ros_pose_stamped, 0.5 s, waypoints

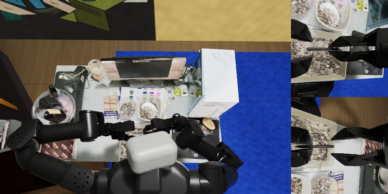R 249 19 187, -9 68 -73, 99 13 0, 7. L 242 83 201, 7 -52 -85, -99 -12 0, 33. Camera 56 12 1381, 32 0 -95, 1 -100 0
right_pose: {position: {x: 0.2491, y: 0.0186, z: 0.1873}, orientation: {x: -0.616, y: -0.698, z: -0.241, w: 0.275}}
right_gripper: {position: 0.0072}
left_pose: {position: {x: 0.2423, y: 0.0829, z: 0.2014}, orientation: {x: 0.720, y: -0.637, z: 0.207, w: 0.180}}
left_gripper: {position: 0.0328}

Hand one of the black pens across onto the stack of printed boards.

right_pose: {position: {x: 0.2490, y: 0.0186, z: 0.1874}, orientation: {x: -0.615, y: -0.698, z: -0.241, w: 0.275}}
right_gripper: {position: 0.0000}
left_pose: {position: {x: 0.2433, y: 0.0746, z: 0.1939}, orientation: {x: 0.721, y: -0.637, z: 0.206, w: 0.181}}
left_gripper: {position: 0.0279}
